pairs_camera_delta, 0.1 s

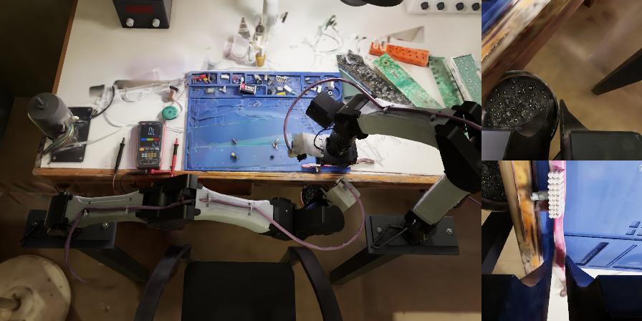R 269 8 1075, -5 45 89, -3 -89 45, 14. L 235 123 1080, 65 -29 71, 62 74 -26, 6. Camera 1006, 1 -40 -92

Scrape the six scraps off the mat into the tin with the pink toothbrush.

R: position x=+1 y=+17 z=-3 rotation rx=-1.6 ry=+0.6 rz=+0.4 grip=-14 | L: position x=+7 y=-2 z=+5 rotation rx=+0.0 ry=+0.8 rz=-0.4 grip=-6
